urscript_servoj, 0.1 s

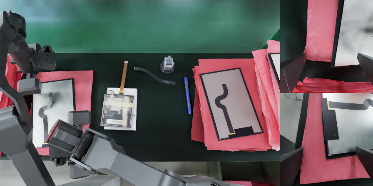R joints 66 121 80 -15 -2 -30, 205 245 28, 19 53 -82, 97 5 26, 86. L joints 18 140 124 -83 -7 95, 406 387 37, -20 6 -98, -96 -23 18, 86. Camera 134 36 680, 33 0 -94, 0 -100 0
servoj([1.1498, 2.1147, 1.4050, -0.2584, -0.0397, -0.5265]) # right
rq_move(0) # right
servoj([0.3195, 2.4440, 2.1597, -1.4537, -0.1196, 1.6555]) # left
rq_move(0) # left

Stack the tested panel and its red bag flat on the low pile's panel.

servoj([1.1646, 2.1040, 1.3892, -0.2488, -0.0177, -0.5072]) # right
servoj([0.3236, 2.4834, 2.2277, -1.4823, -0.1170, 1.6604]) # left
